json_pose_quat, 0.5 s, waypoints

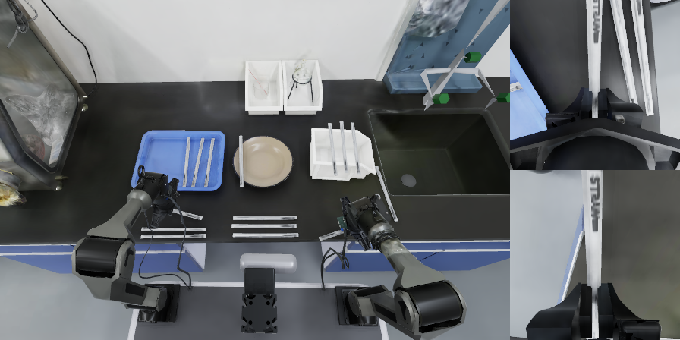R 215 -298 79, 13 -19 -97, 95 32 7, 4. L 276 293 66, 6 8 -100, -96 28 -3, 5. Camera -82 -7 970, 49 2 -87, 1 -100 -1
{"right": {"position": [0.215, -0.298, 0.079], "rotation": [0.109, 0.584, 0.804, -0.037], "gripper": 0.004}, "left": {"position": [0.276, 0.293, 0.066], "rotation": [0.047, -0.600, 0.798, 0.016], "gripper": 0.005}}

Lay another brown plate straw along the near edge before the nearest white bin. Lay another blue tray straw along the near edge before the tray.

{"right": {"position": [0.211, -0.307, 0.032], "rotation": [0.080, 0.677, 0.727, -0.078], "gripper": 0.000}, "left": {"position": [0.260, 0.292, 0.032], "rotation": [0.033, -0.689, 0.723, 0.033], "gripper": 0.000}}
